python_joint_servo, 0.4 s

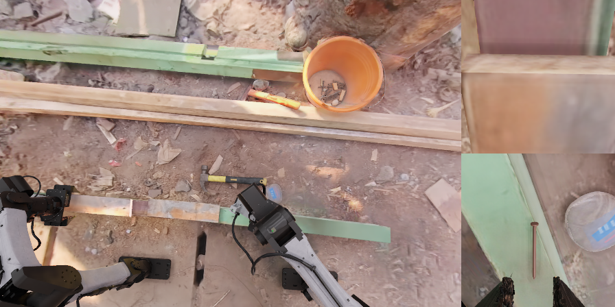R joints 41 98 92 -84 0 -26, 232 -109 178, 1 1 -100, 92 -40 0, 24. L joints 48 103 84 -70 0 -43, 224 558 110, 1 0 -100, 100 0 1, 86. Camera 285 -26 914, 19 4 -98, 6 -100 -3
right.servo_j([0.714, 1.702, 1.607, -1.461, 0.005, -0.461])
right.gripper.move(0.024)
left.servo_j([0.833, 1.806, 1.473, -1.229, 0.007, -0.747])
left.gripper.move(0.086)

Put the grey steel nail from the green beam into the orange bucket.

right.servo_j([0.736, 1.639, 1.384, -1.277, 0.054, -0.441])
right.gripper.move(0.020)
left.servo_j([0.840, 1.807, 1.715, -1.430, 0.055, -0.740])
